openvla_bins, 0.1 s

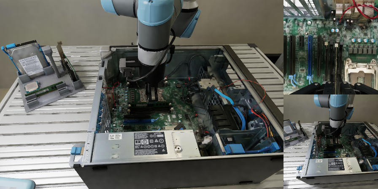R 28 27 574, 0 71 70, -6 -70 71, 11. Camera 485, 1 -69 -72

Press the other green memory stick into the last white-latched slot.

127 116 116 128 128 128 32
